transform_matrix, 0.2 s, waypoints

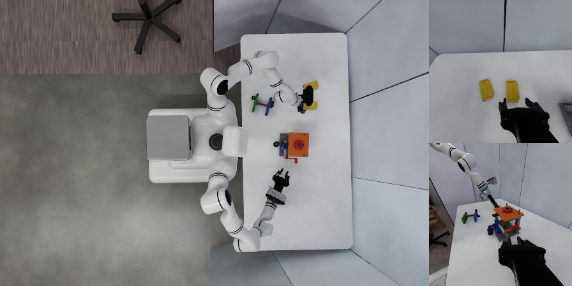R 344 -151 101, 43 77 -47, 88 -48 1, 22. L 466 207 49, 50 -1 -87, -2 -100 0, 54. Camera -17 -50 2007, 0 3 -100, 100 -2 0
right matrix: 0.216 0.877 0.429 0.344 0.412 -0.480 0.774 -0.151 0.885 0.009 -0.465 0.101; gripper: 0.022
left matrix: 0.866 -0.020 0.500 0.466 -0.015 -1.000 -0.014 0.207 0.500 0.004 -0.866 0.049; gripper: 0.054

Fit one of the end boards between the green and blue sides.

right matrix: 0.223 0.878 0.423 0.345 0.418 -0.478 0.773 -0.151 0.881 0.005 -0.473 0.100
left matrix: 0.866 -0.020 0.499 0.486 -0.016 -1.000 -0.012 0.206 0.499 0.002 -0.867 0.035; gripper: 0.055
